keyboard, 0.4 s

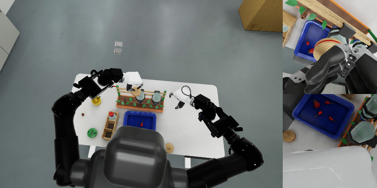R 204 931 404, -44 88 -16, -40 -3 92, 66, tips -37 117 193, -32 202 194, -41 131 146, -61 134 136, -82 139 129. L -17 920 485, 19 91 -36, 90 -1 44, 15, tips 52 115 185, 56 168 196, 56 125 144, 76 130 135, 97 134 126. Camera 1180, 1 90 44, 100 -2 0

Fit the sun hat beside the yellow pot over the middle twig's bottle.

R> z5 L> d18 r2 s5 e1 x15
